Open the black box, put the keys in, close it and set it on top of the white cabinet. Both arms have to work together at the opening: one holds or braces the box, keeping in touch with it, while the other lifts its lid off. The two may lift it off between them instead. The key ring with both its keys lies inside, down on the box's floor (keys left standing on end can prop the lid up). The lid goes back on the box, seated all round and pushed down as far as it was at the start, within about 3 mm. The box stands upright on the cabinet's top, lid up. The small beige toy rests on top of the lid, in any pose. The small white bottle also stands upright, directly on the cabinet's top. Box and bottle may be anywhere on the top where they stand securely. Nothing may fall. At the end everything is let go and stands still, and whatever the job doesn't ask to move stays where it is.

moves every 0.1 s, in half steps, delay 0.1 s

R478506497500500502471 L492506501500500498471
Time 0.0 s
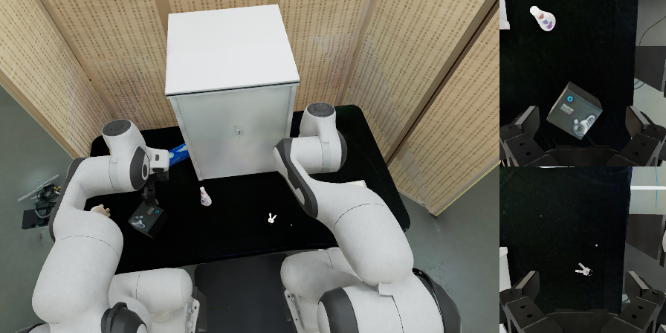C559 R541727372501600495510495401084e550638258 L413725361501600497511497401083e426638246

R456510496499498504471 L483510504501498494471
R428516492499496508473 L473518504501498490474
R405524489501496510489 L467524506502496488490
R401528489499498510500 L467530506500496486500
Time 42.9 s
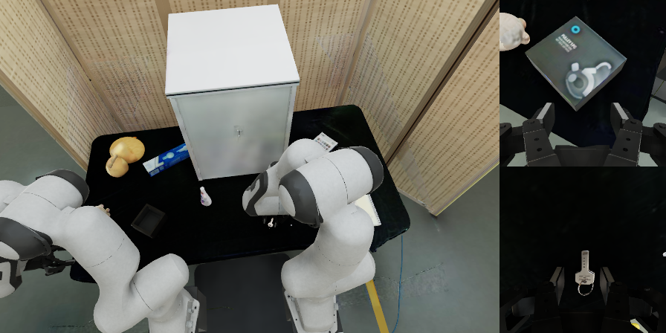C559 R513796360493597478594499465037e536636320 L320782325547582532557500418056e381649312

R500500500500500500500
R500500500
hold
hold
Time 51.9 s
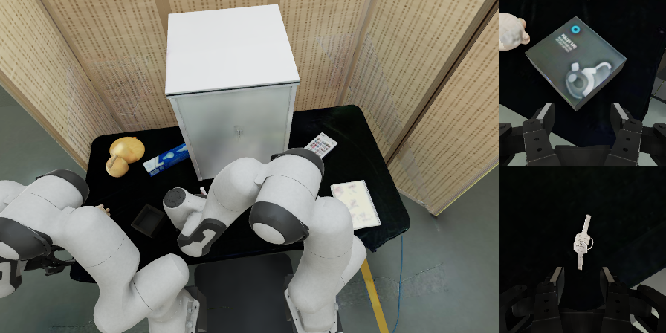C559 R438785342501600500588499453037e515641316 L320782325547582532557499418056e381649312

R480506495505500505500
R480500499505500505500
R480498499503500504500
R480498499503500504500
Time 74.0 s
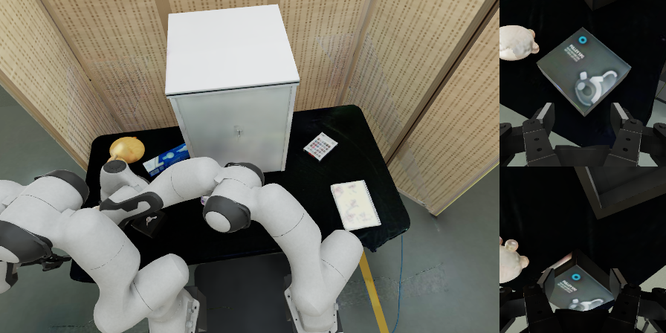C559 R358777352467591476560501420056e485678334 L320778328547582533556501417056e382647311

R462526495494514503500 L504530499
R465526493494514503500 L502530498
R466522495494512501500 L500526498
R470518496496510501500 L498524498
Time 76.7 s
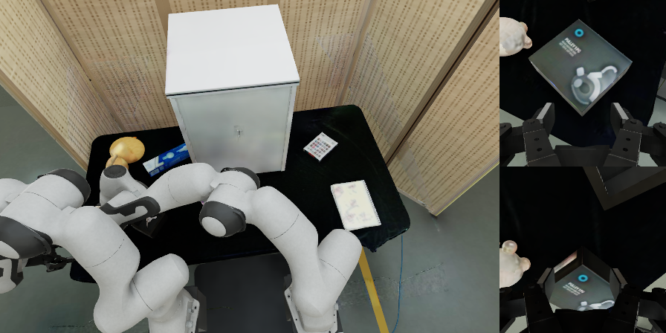C559 R354781351464590477555501417056e482683333 L321782327548582531555500416056e381649313

R494498501
R494498501
R494498501
R480520497496504501500 L498520502
R469544494496506501500 L497542506502500500500
R469568490498502502500 L503566506
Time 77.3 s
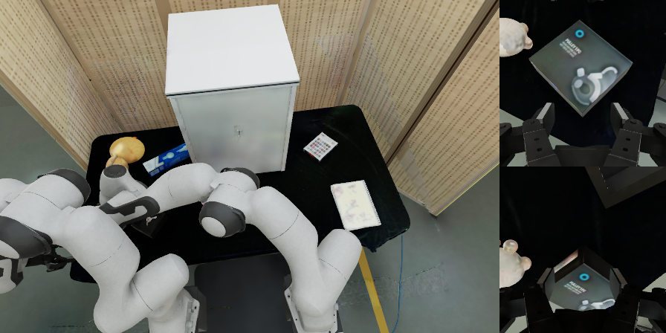C559 R353782351464590476554500416056e481685333 L321783328548582532555500417056e380651314

R471582490 L507582507
R471570490502500500500 L513574508
R473550492 L517556510
R474524497 L515528512497500504500
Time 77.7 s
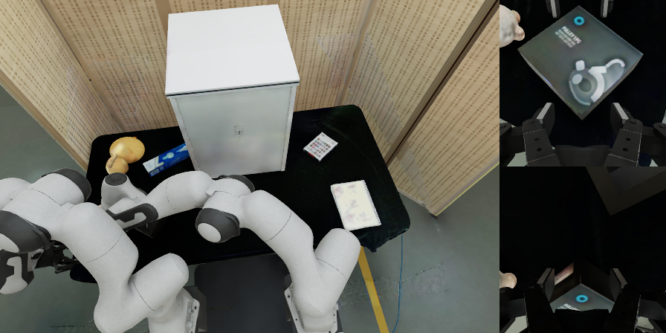C559 R351794348465590475554498416056e477693331 L323793329549581532555499417056e377655317

R480504499504500501500 L510508513
R484494502 L510494513
R486492502 L514488514
R486494498 L520486517
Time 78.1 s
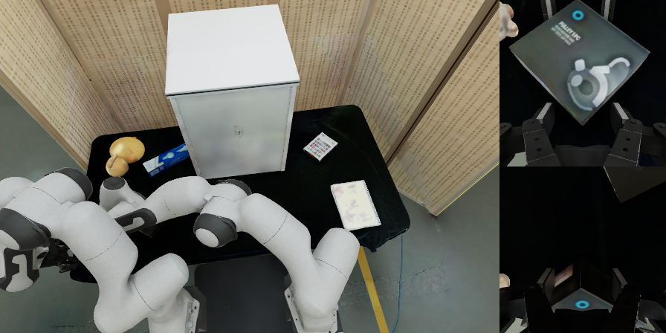C559 R348795346464590476554499416056e476696330 L324795330549581531555499416056e376656319

R487496492500498500500 L526486520502498502500
R485496488 L533484523504496501500
R482496483498498502500 L541482528504496497500
R482496481 L541482526
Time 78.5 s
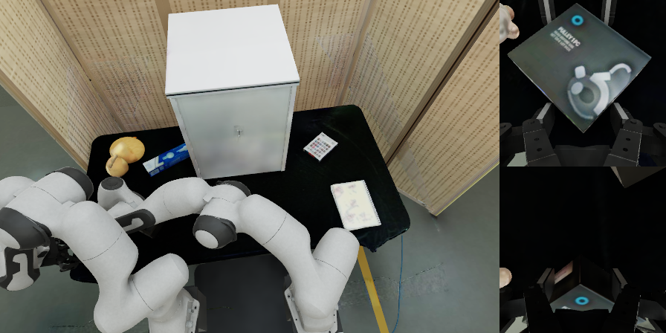C559 R347794346464590476554499416056e475697329 L324795331549582531554499416056e377656319

R482496481 L541482526
R491474479 L544460520503498494500
R501452476498498502500 L548438515499500492500
R501436474 L548424515499500492500
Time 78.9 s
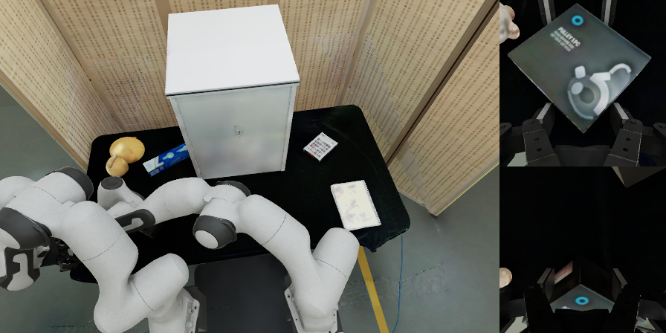C559 R347794346464590476554499416056e475696329 L324794331549582531555499416056e377655318

R504424472496498501500 L548412515501500492500
R506434473 L551426513501500492500
R508452471494498499500 L555446513501500494500
R510470471494498499500 L557464512501502494500
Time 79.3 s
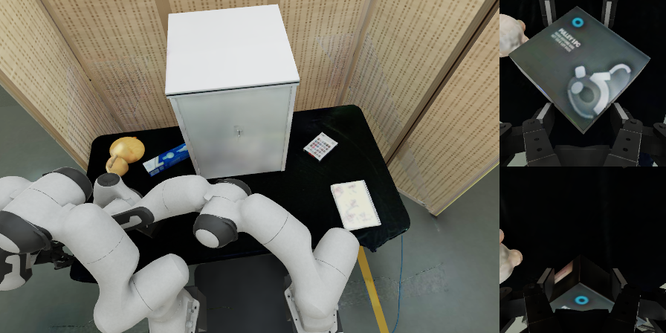C559 R346786347463590477554500416056e476693329 L323786331549581532555499417056e380652316

R510482471492498499500 L557476512499502494500
R510486471494500499500 L555480511499502494500
R508484471494500499500 L553480511499502494500
R506482471494500499500 L551480511499502494500
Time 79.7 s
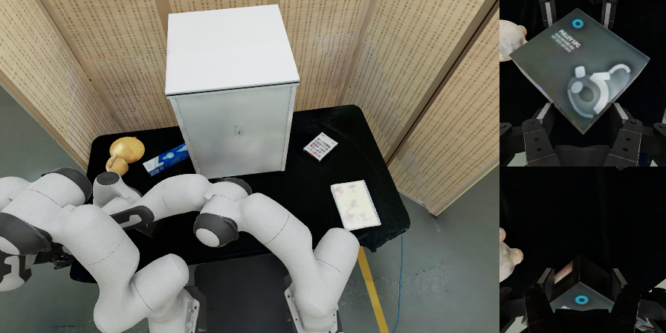C559 R347787347464590476554500416056e476692329 L324786331549581532556499417056e380651315

R504480470494498501500 L549478511499502494500
R504480470494498501500 L549478513499502494500
R504480470494498501500 L549478513499502494500
R508458469494498503500 L554464515499504496500
R513436465491498505500 L560448518498506498500
R526412471491504505500 L575424524498508498500
R537392477493510507500 L590404532501510496500
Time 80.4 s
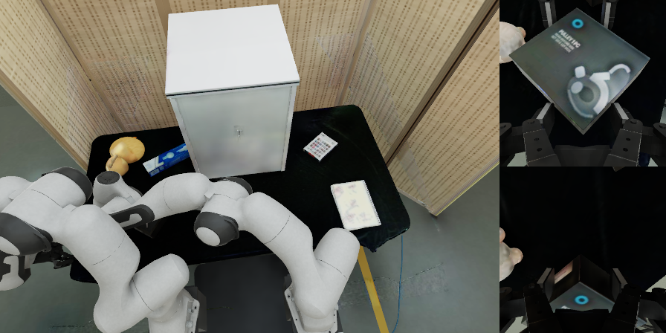C559 R347784347463589475553499415056e478688330 L325784331549582530554498416056e383649313

R555388483495512505500 L606398538503512496500
R568392487495514505500 L619400542503514494500
R582406489497514504500 L633412544505514495500
R590420492497514504500 L641424545503514494500
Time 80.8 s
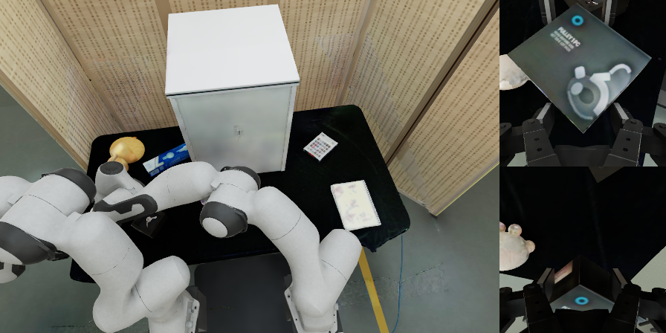C559 R356769351460589477547498412056e486675332 L332770337550582527549498413056e391641306

R571442483498510502500 L624446535503512494500
R573456486497508504500 L626460537503512496500
R574464490499508504500 L628468541503514496500
R564472486499508506500 L618476538503514496500
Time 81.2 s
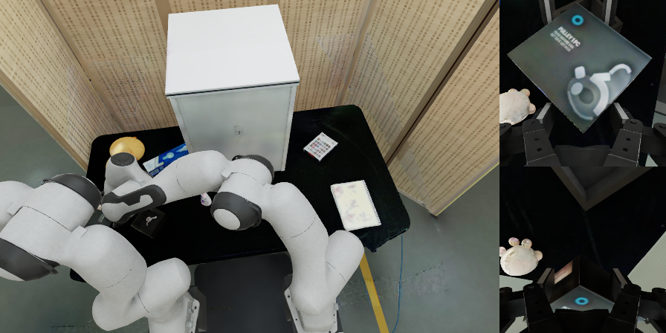C559 R365764354460589479543498410056e493665332 L341765341552582525546499411056e397637300

R573476494499508506500 L627480543501514496500
R579480497499508506500 L633482544500516498500
R573482494501506504500 L628484541500514498500
R577488494501506504500 L633490544502512498500
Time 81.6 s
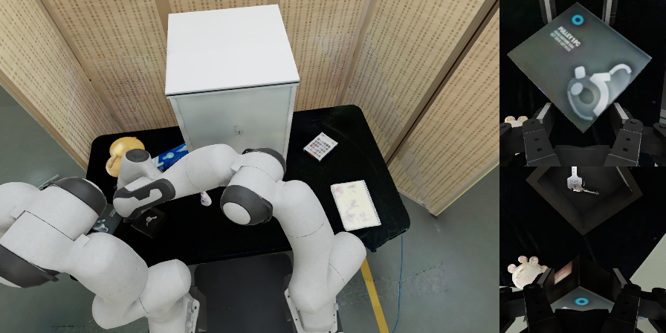C559 R376764359459589481537497407056e499658332 L351765347554581522540498408056e401635297

R579492495501506504500 L635494544503512496500
R574496492501504504500 L632496542504510497500
R577502494503506504500 L635502544504510497500
R575504494503504504500 L634504542504510497500
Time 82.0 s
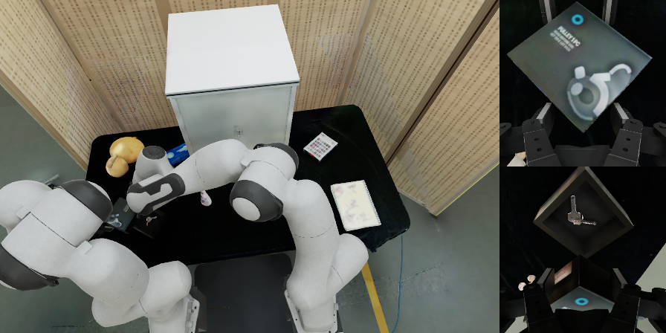C559 R389766364458589483531497405056e506653333 L363767354555581519534498406056e404634296

R568504491503504504500 L628504537504508497500
R556506485503502504500 L615510530504510497500
R543504480503502504500 L598512521504510497500
R530504476503500504500 L585514515503510496500
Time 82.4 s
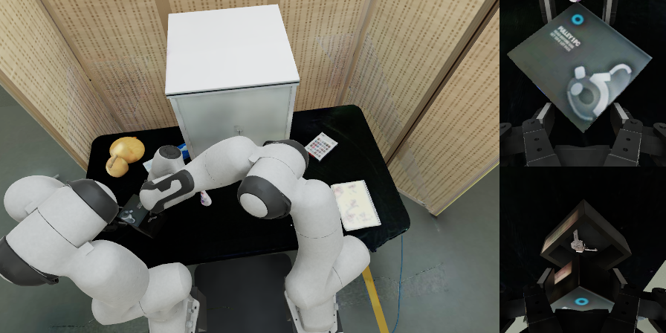C559 R397768367458589485528497404056e510651333 L371770358556581517531498405056e405634297

R518498472503498506500 L573510510503508496500
R506500471503496506500 L564512507503506496500
R498502471503496504500 L556514505503506496500
R492506471503496504500 L552516505503506496500
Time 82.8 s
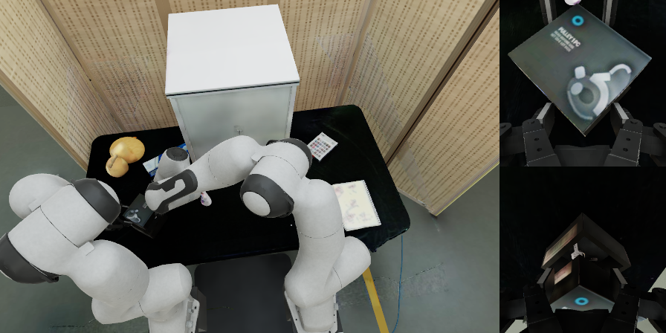C559 R400770367457589486526497404056e511650333 L374771359556581516530499405056e406634297

R488508472503494504500 L550518505502506498500
R485512474503494504500 L548520506
R483516474501494504500 L546520506
R481514473501494504500 L546516506
